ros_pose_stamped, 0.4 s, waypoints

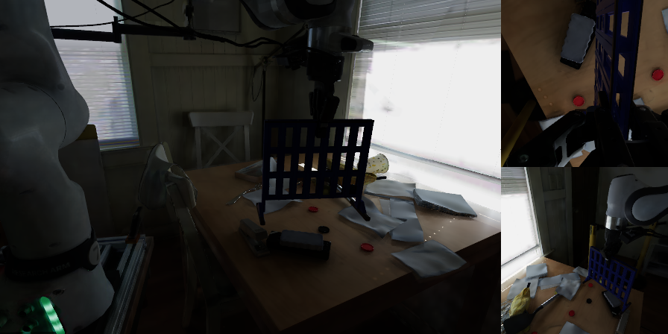R 520 169 307, -1 2 -100, 8 100 2, 17. Camera 249 -455 448, 16 93 -33, 99 -17 0
pose: {position: {x: 0.5204, y: 0.1687, z: 0.3072}, orientation: {x: -0.038, y: -0.999, z: -0.010, w: 0.003}}
gripper: {position: 0.0175}

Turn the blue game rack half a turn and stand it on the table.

pose: {position: {x: 0.5475, y: 0.1768, z: 0.3049}, orientation: {x: 0.370, y: -0.929, z: 0.001, w: 0.000}}
gripper: {position: 0.0000}
